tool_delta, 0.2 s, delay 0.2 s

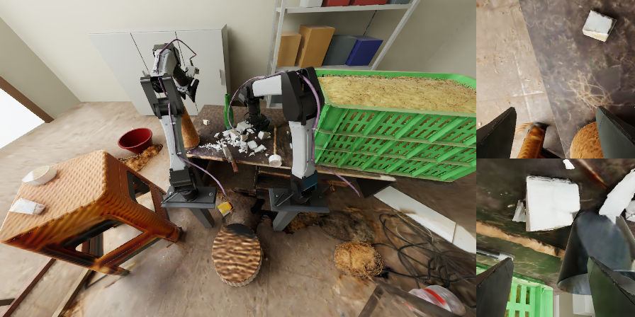R 123 467 626, 19 97 14, -60 0 80, 57. L -293 355 767, 12 86 50, 90 11 -41, 60. Camera 547, -2 76 65, 100 3 0

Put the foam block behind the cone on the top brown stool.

R500500500500500500501 L500551606484493522501
